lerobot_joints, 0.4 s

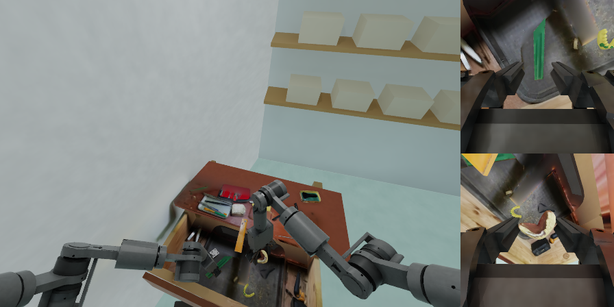R joints 128 -107 -96 -51 -1 97 0, 400 -124 194, -16 -10 -98, 55 -84 0, 57. L joints 58 97 -9 -56 -25 56 -42, 400 87 91, 14 -11 -98, -75 -66 -3, 45. Torso joints 50. Base. Camera 108 1 1084, 71 0 -70, -1 -100 -1
{"right_j1.pos": 128.2, "right_j2.pos": -106.5, "right_j3.pos": -96.5, "right_j4.pos": -50.7, "right_j5.pos": -1.5, "right_j6.pos": 97.1, "right_j7.pos": 0.0, "right_grip.pos": 77, "left_j1.pos": 57.6, "left_j2.pos": 96.9, "left_j3.pos": -8.5, "left_j4.pos": -55.7, "left_j5.pos": -24.7, "left_j6.pos": 55.9, "left_j7.pos": -41.6, "left_grip.pos": 60, "t1.pos": 50.0, "forward.pos": 0.0, "left.pos": 0.0, "turn_left.pos": 0.0}

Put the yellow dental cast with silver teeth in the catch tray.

{"right_j1.pos": 122.7, "right_j2.pos": -104.4, "right_j3.pos": -100.4, "right_j4.pos": -42.4, "right_j5.pos": 1.2, "right_j6.pos": 77.0, "right_j7.pos": -3.8, "right_grip.pos": 70, "left_j1.pos": 57.6, "left_j2.pos": 96.9, "left_j3.pos": -8.5, "left_j4.pos": -55.7, "left_j5.pos": -24.7, "left_j6.pos": 55.9, "left_j7.pos": -41.6, "left_grip.pos": 62, "t1.pos": 50.0, "forward.pos": -0.1, "left.pos": 0.0, "turn_left.pos": 0.0}
